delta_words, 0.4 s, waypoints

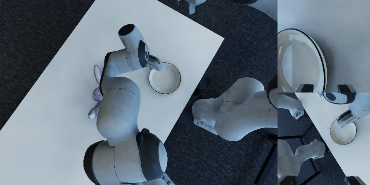R 157 483 354, 31 80 -51, -26 58 77, 55. L 59 845 266, 37 90 -24, -75 44 50, 27. Camera 918, 1 99 14, 100 -1 0

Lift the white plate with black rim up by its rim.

R right 0 tipaway 0 open 1 L right 22 down 49 near 14 tipaway 0 open 1
